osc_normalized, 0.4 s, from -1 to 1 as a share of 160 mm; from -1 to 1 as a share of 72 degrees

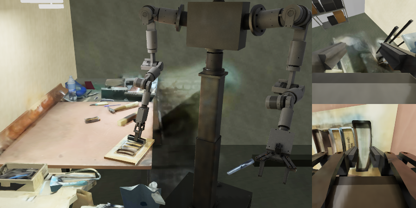R 393 -354 44, 24 -11 -97, -96 -19 -21, 29. L 695 487 220, 74 1 -67, 2 -100 2, 74. Base. Head -17 60. Camera 1685 568 852, -80 -49 -34, -52 86 0

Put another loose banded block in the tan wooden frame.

[-0.001, 0.025, -0.026, -0.020, 0.162, 0.002, 0.38, 0.000, 0.000, 0.000, 0.000, 0.000, 0.000, -1.00, 0.001, 0.000, -0.001, 0.000, 0.000]
